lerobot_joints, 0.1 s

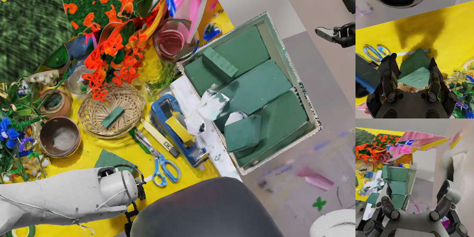R joints -56 30 47 -110 14 -15 11, 447 -473 383, 81 21 -55, 27 -96 3, 121. L joints -15 -69 51 -114 99 -41 -7, 257 132 58, 0 -1 -100, 0 100 -1, 75. Camera 180 4 1281, 18 -7 -98, -35 -94 0
{"right_j1.pos": -56.2, "right_j2.pos": 30.2, "right_j3.pos": 47.2, "right_j4.pos": -109.5, "right_j5.pos": 13.6, "right_j6.pos": -15.0, "right_j7.pos": 11.0, "right_grip.pos": 100, "left_j1.pos": -14.5, "left_j2.pos": -68.7, "left_j3.pos": 51.3, "left_j4.pos": -113.7, "left_j5.pos": 99.0, "left_j6.pos": -41.0, "left_j7.pos": -7.4, "left_grip.pos": 62}

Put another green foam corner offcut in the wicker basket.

{"right_j1.pos": -56.2, "right_j2.pos": 30.2, "right_j3.pos": 47.2, "right_j4.pos": -109.5, "right_j5.pos": 13.6, "right_j6.pos": -15.0, "right_j7.pos": 11.0, "right_grip.pos": 100, "left_j1.pos": -14.2, "left_j2.pos": -69.4, "left_j3.pos": 50.7, "left_j4.pos": -113.6, "left_j5.pos": 98.1, "left_j6.pos": -41.4, "left_j7.pos": -8.1, "left_grip.pos": 28}
